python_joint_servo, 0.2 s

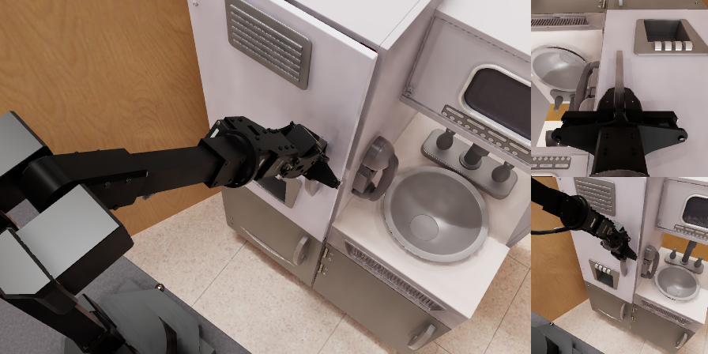R joints -7 1 43 8 19 -12, 312 -28 272, 49 -2 -87, 3 100 0, 11. Camera 25 -172 827, 38 29 -88, 61 -80 0
arm.servo_j([-0.120, 0.019, 0.756, 0.133, 0.328, -0.201])
arm.gripper.move(0.011)

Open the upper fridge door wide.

arm.servo_j([-0.052, -0.081, 0.885, -0.120, 0.296, 0.194])
arm.gripper.move(0.000)
